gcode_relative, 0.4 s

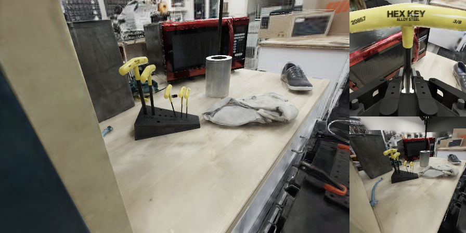R 670 51 376, 41 -70 -58, -87 -49 -2, 12. Camera 295 643 293, 65 -59 -49, -70 -71 -7

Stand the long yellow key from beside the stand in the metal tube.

G91 G1 X3.6 Y-4.7 Z-62.5 A0.4 B0.5 C-0.1 S0.1
